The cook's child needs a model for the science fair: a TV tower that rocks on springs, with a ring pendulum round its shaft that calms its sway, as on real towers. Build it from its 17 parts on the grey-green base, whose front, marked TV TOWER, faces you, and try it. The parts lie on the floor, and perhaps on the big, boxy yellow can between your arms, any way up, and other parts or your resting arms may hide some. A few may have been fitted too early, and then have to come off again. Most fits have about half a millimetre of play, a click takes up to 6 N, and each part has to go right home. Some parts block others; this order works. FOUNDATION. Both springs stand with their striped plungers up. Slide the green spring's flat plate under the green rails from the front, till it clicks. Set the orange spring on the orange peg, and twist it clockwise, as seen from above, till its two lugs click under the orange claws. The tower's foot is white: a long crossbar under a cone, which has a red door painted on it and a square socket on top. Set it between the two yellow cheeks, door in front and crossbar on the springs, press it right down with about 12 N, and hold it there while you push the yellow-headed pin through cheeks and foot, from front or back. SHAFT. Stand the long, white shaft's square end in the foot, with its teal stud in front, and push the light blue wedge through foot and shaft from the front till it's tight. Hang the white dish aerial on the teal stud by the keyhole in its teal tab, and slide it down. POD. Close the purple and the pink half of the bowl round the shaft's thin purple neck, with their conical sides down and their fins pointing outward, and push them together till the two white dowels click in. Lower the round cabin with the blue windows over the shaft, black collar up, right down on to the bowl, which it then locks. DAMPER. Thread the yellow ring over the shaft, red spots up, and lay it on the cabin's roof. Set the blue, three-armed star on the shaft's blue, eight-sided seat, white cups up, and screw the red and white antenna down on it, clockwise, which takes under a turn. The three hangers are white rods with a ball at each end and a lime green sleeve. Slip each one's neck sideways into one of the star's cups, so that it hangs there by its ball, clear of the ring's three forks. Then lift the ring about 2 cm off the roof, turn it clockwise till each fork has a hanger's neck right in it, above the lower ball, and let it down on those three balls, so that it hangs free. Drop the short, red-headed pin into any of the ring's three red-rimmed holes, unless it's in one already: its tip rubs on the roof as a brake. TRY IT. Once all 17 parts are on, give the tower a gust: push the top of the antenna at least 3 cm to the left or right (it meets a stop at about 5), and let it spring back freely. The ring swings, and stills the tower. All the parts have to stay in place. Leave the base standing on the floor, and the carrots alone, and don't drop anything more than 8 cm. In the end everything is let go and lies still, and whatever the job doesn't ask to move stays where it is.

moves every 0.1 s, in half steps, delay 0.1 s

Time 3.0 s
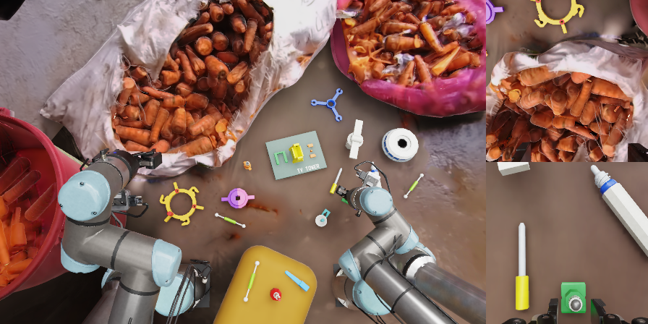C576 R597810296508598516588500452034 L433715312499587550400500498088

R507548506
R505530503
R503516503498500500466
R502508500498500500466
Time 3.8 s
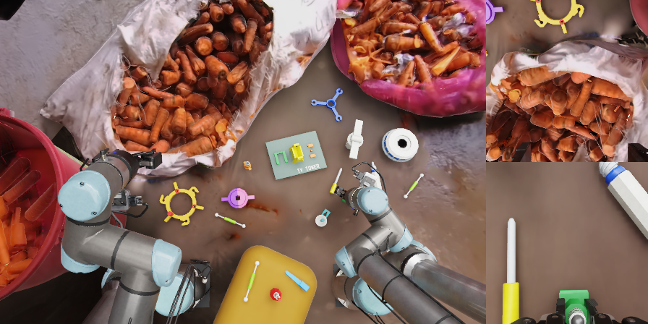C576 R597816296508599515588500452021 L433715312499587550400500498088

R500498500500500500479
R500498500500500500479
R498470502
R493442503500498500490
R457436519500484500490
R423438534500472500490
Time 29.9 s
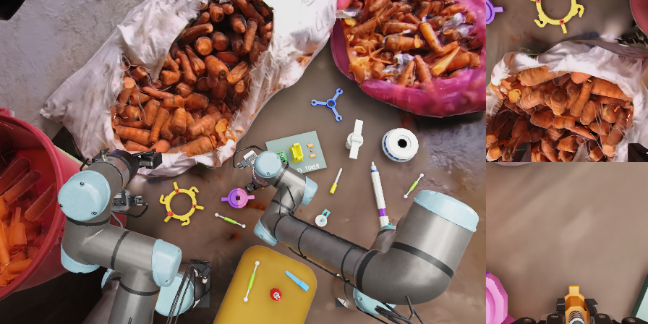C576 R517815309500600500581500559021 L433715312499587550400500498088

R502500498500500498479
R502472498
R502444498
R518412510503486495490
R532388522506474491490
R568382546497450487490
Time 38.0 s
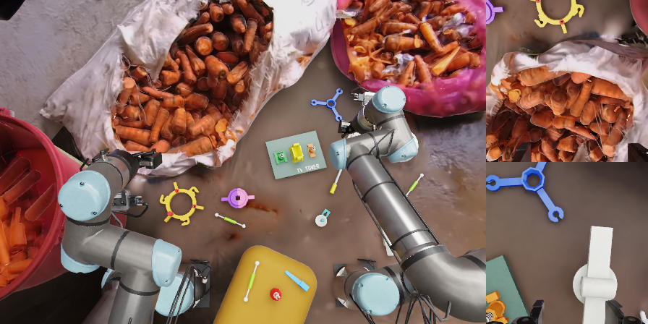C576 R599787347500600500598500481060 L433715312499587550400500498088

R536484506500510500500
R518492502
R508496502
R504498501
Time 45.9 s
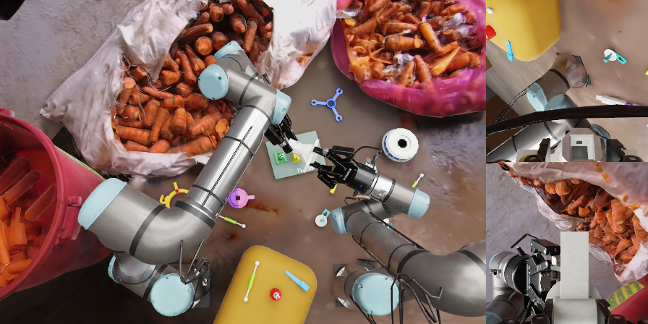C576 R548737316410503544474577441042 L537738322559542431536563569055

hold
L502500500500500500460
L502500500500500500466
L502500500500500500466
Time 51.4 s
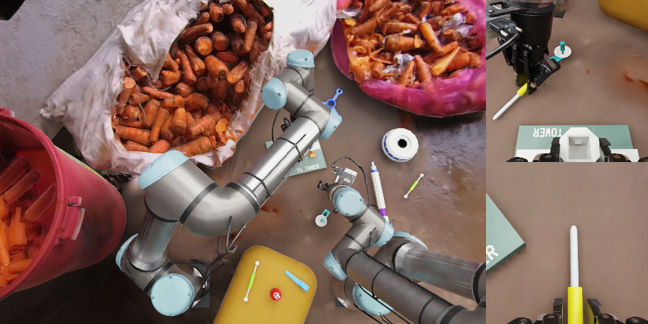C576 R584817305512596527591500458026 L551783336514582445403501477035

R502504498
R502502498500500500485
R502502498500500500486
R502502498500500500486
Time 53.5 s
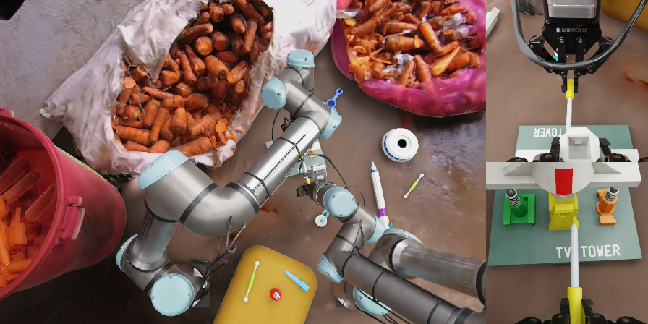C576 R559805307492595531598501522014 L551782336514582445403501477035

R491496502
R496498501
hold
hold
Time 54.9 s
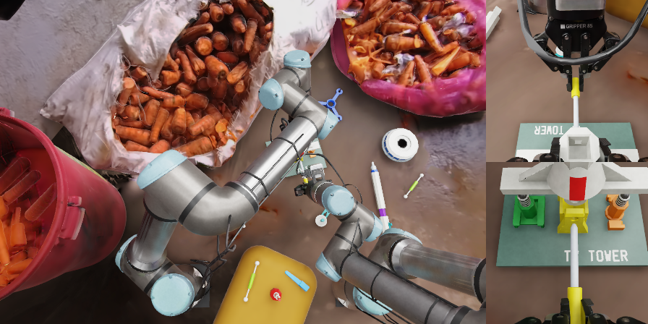C576 R558805307492595530597501523014 L551785337516582445403503476035

L500522500
L500518500
L498512500
L498508500
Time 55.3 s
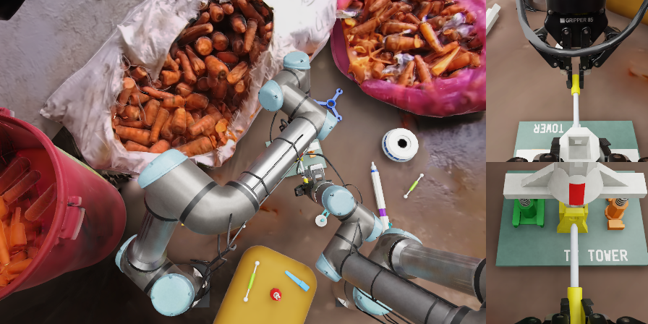C576 R558805307492595530597501523014 L551787337516582445403503476035

L498506500
hold
hold
hold
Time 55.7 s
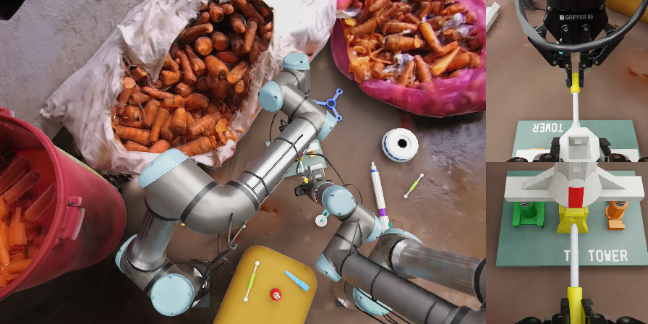C576 R558805307492595531597501523014 L551788337516582444403502476035

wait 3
L500500500
L500504500
L500506500
L500510500
L500512500
L500514500
L500514500
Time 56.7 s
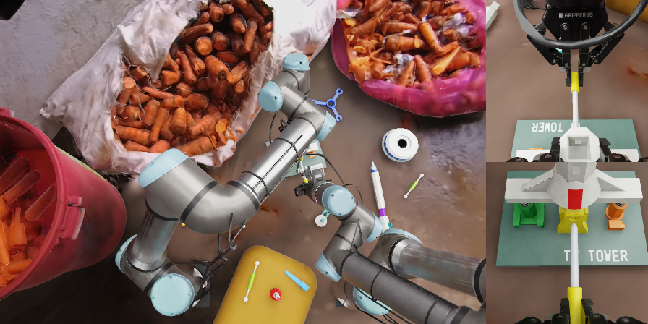C576 R558805307492595531597501524014 L551788337516582444403502476035

L498514500500500502490
L498512500
L498510500
L498508500
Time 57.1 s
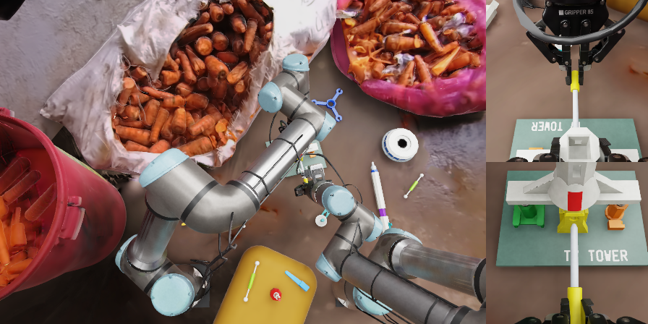C576 R558805307492595531597501524014 L551789337516582444403502476035

L498508500
L498506500
L498506500
L498506500
L498506500
L498506500
L498506500
L498506500
L498506500
L498506500
L498506500
L498506500
R501500504 L500506500
R500498508498498500490 L500508500
R499498514 L500508500
R498498516 L500506500
R498500518 L500506500
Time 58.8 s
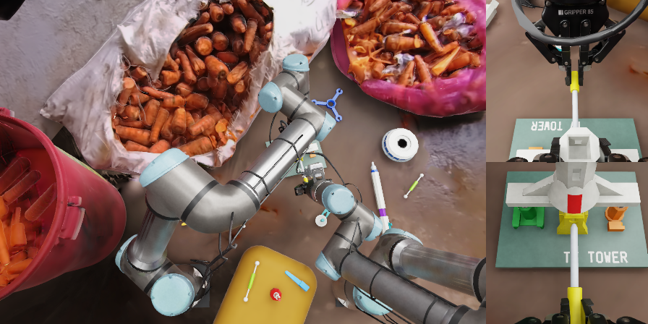C576 R558805308492595530597501524014 L551789337516582444403502476035

R496500518 L500506500
R496500520 L500506500
R496500520 L500506500
R496500520 L500506500
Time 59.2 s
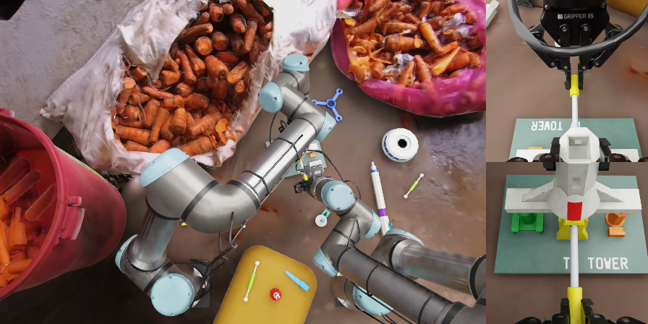C576 R558805310492595530597501524014 L551790337516582444403502476035

R496500520 L500506500
R497500514 L500506500
R498500510 L500506500
R499500506 L498506500
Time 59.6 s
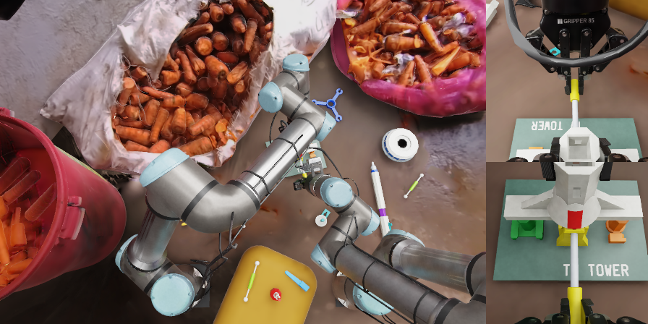C576 R557805312492595529597501524014 L551790337516582444403502476035

L498506500
L498506500
L498506500
L498506500
L498506500
L500506500
L500506500
L498506500
L498506500
L498506500
R499498506 L498506500
R497498512 L498506500
R496498520 L498506500
R494498525 L498506500
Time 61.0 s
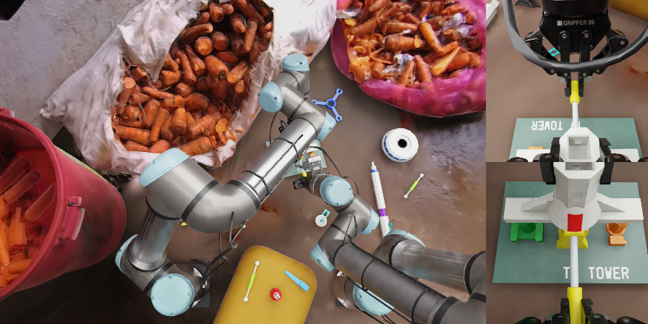C576 R557805313492595529597501524014 L551790337516582444403502476035

R493498521 L498506500
R495500515 L498506500
R498500510 L498506500
R499500506 L498506500
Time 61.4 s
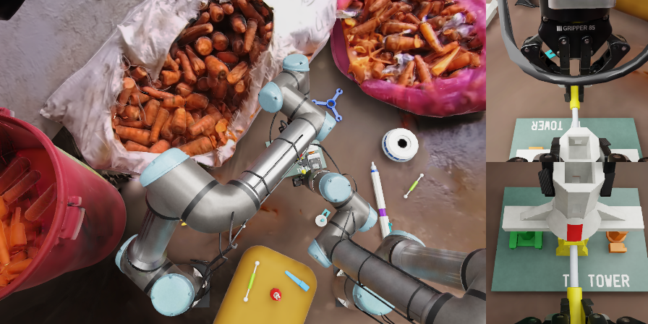C576 R556805315492595530597501524014 L551790337516582444403502476035

L498506500
L500506500
L498506500
L498506500
L498506500
L498506500
L498506500
L498506500
L498506500
R496500507 L498506500
R495500515 L498506500
R493500523 L498506500
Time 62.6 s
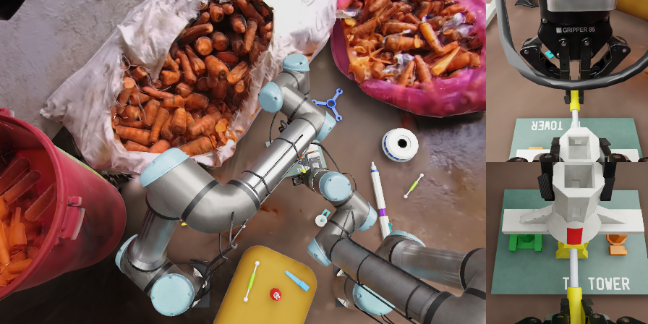C576 R556805316492595530597501524014 L551790337516582444403502476035

R491498531 L498506500
R493498531 L498506500
R493498529498500500490 L498506500
R494500525 L498506500
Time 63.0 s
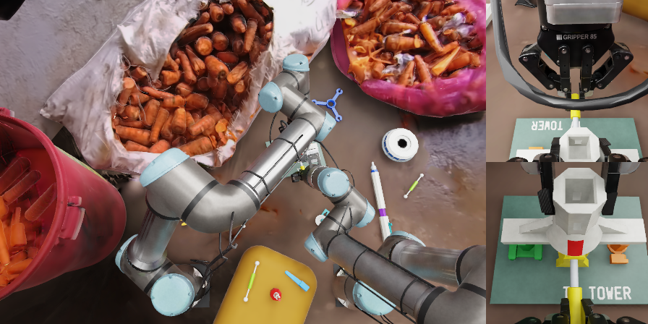C576 R555805319492595529597501524014 L551790337516582444403502476035

R494498525 L498506500
R500500500 L498506500
R500500500 L498506500
L498506500
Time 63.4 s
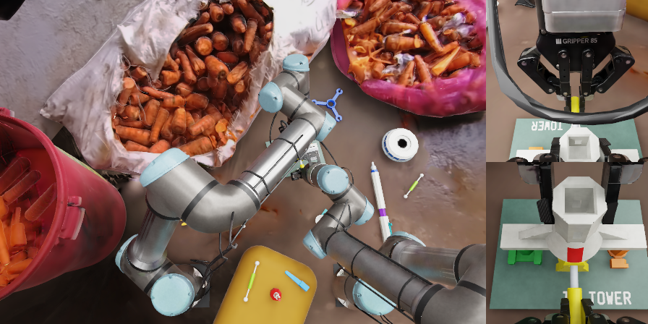C576 R555805320492595529597501524014 L551790337516582444403502476035

R501500496 L498506500
R501500496 L498506500
L498506500
L498506500
L498504500
L498504500
L498504500
L498504500
L498504500
L498504500
L498504500
L498504500
L498504500
L498504500
L498504500
L498504500
L498504500
L498504500
L498504500
L498504500
L498504500
R500502498500500500514 L498504500
R500502498500500500512 L498504500
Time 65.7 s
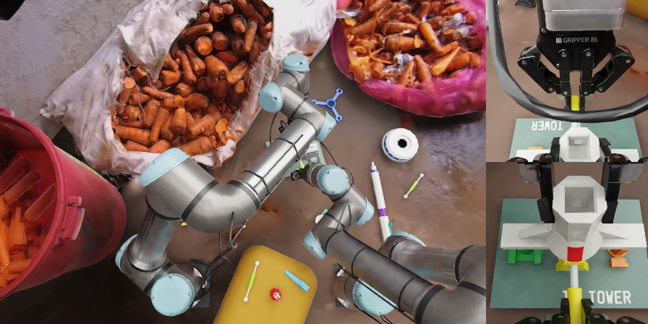C576 R555805320492595529597501524014 L551790337516582444403502476035

R500502498500500500512 L498504500
R500500500500500500512 L498504500
R500500500500500500509 L498504500
L498504500
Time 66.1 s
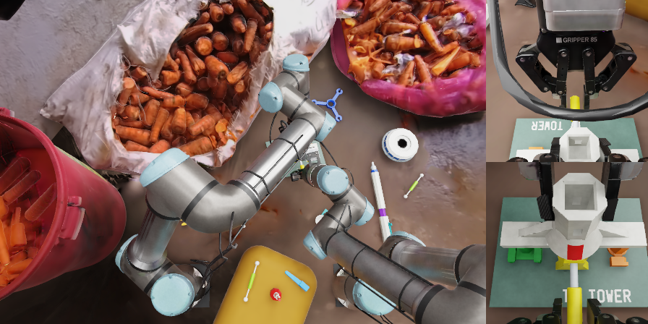C576 R555805319492595529597501524026 L551790337516582444403502476035

L498504500
L498504500
L498504500
L498504500
L498504500
L498504500
L498504500
L498504500
L498504500
L498504500
L498504500
R503500486 L498504500
R507500471 L498504500
R512502458496500499500 L498504500
R514504448 L498504500
R514504454497502497482 L498504500
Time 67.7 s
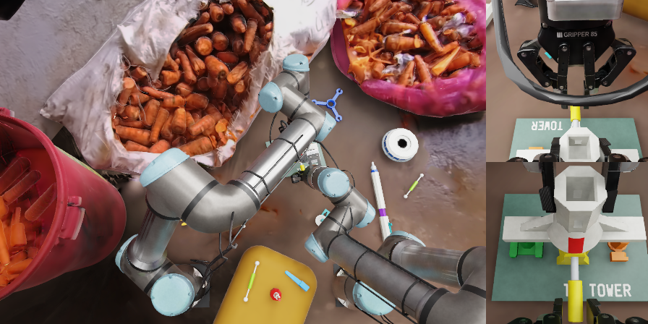C576 R556805316492596528597501524026 L551790337516582444403502476035

R510504463497502497482 L498504500
R507504477498502498474 L498504500
R505504487498500498474 L498504500
R503504495498500500485 L498504500
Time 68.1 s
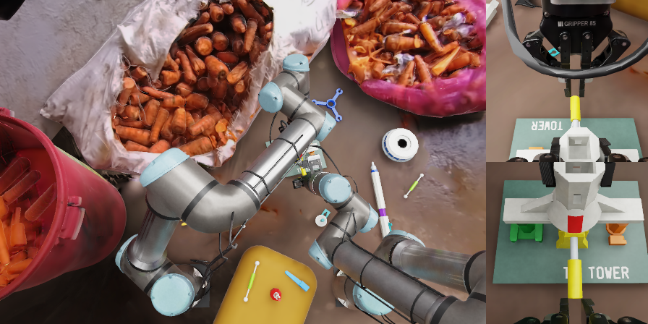C576 R557805312493596527597500524008 L551790337516582444403502476035

R503504497498500500492 L498504500
R502502498 L498504500
L498504500
L498504500
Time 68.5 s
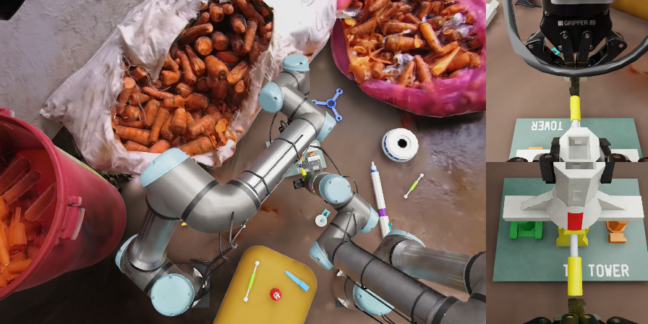C576 R557805312493596527597501524000 L551790337516582444403502476035

L498504500
L498504500
L498504500
L498504500
L498504500
L498504500
L498504500
L498504500
L498504500
L498504500
R500500502 L498504500
R499500504 L498504500
R498500508 L498504500
R498500510 L498504500
R498500510 L498504500
R496500509 L498504500
R496502509 L498504500
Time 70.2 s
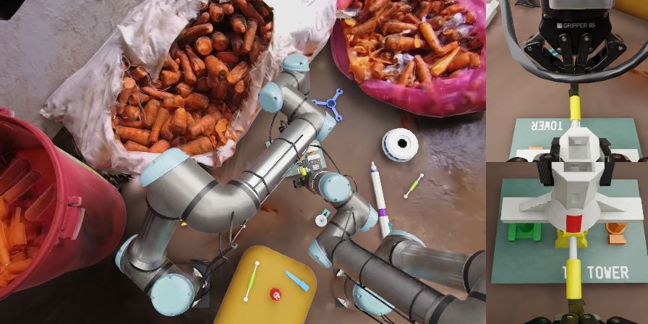C576 R557805313493596527597500524000 L551790337516582444403502476035

R495500511 L498504500
R498500510 L498504500
R498498510 L498504500
R498496510 L498504500
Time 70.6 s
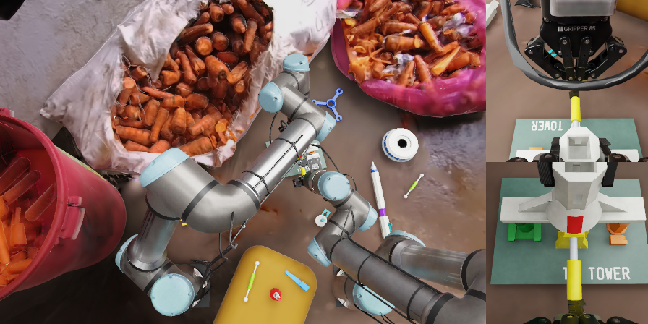C576 R557806313493596526597500524000 L551790337516581444403502476035

R498498510 L498504500
R499502506 L498504500
R499502504 L498504500
L498504500
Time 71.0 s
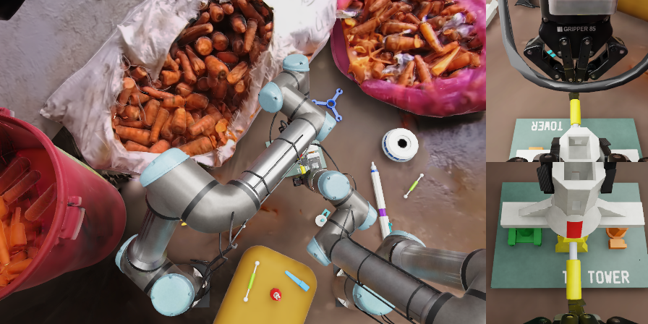C576 R557805314493596527597500524000 L551790337516581444403502476035

L498504500
L498504500
L498504500
L498504500
L498504500
L498504500
R500500502 L498504500
R499500504 L498504500
R499500506 L498504500
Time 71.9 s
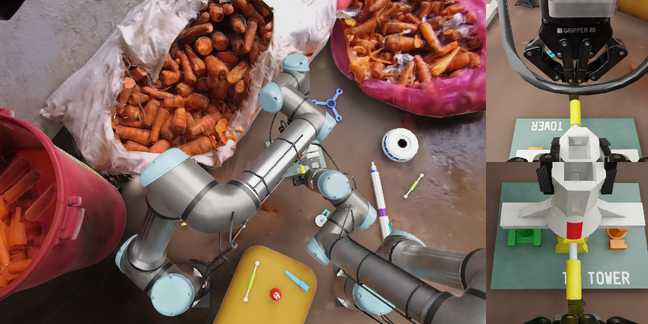C576 R557805314493596527597500524000 L551790337516581444403502476035

R498500508 L498504500
R498500508 L498504500
R498500508 L498504500
R499500506 L498504500
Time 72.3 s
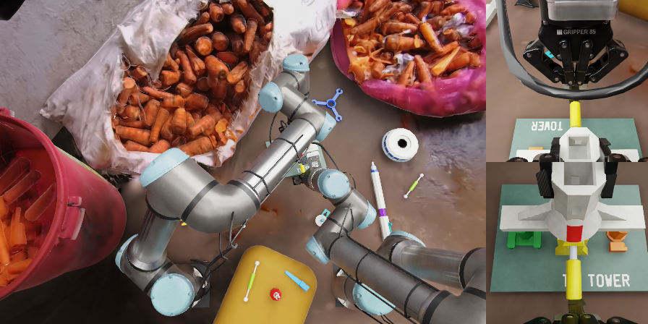C576 R556805315493596527597500524000 L551790337516581444403502476035

R499500504 L498504500
L498504500
L498504500
L498504500
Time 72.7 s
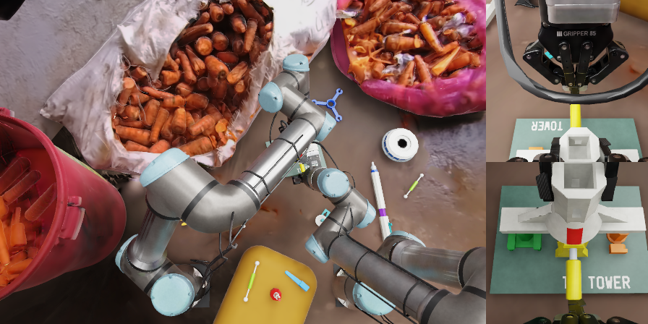C576 R556806316493596526597501524000 L551790337516581444403502476035

L498504500
L498504500
L498504500
L498504500
L498504500
L498504500
L498504500
L498504500
R499498504 L498504500
R499498506 L498504500
R498498508 L498504500
R498498510 L498504500
R497498512 L498504500
R497498514 L498504500
R497500512 L498504500
R498502508 L498504500
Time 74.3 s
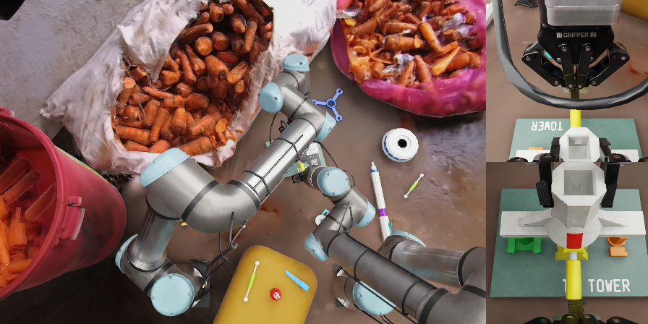C576 R556805317493596527597501524000 L551790337516581444403502476035

R499502504 L498504500
L498504500
L498504500
L498504500
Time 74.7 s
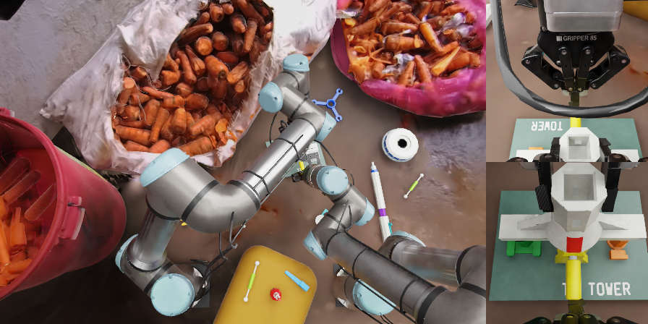C576 R556805318493596527597501524000 L551790337516581444403502476035

L498504500
L498504500
L498504500
L498504500
L498504500
L498504500
L498504500
R500500502 L498504500
R499500504 L498504500
R498500508 L498504500
R498500510 L498504500
R498500510 L498504500
R498500508 L498504500
R499498506 L498504500
R497498503 L498504500
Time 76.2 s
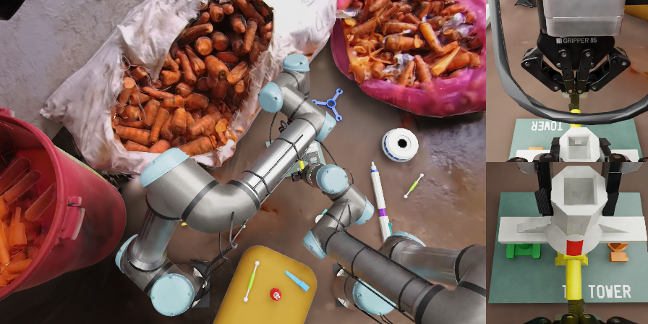C576 R556805319493596526597500524000 L551790337516582444403502476035

L498504500
L498504500
L498504500
L498504500
L498504500
L498504500
L498504500
L498504500
L498504500
L500502500
L500500500
L500500500500502500517
L500500500500502500517
L500500500500502500517
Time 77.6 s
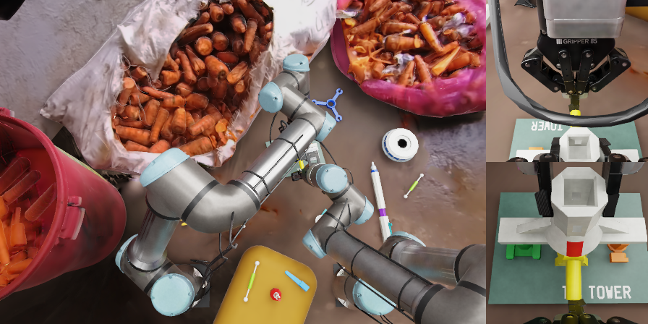C576 R556805319493596526597500524000 L551790337515581444403502476035

L500500500500500500517
L500500500500500500517
hold
R504486484 L496478516
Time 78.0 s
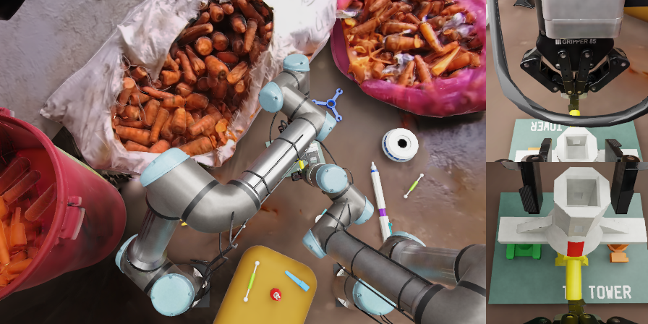C576 R556805319493596526597500524000 L551790337515581444403502477052

R507474469 L491456531
R536456457492502498500 L468430534496484501500
R567446447480502496500 L446412531491468502500
R619460447461506493515 L407412502483438504491
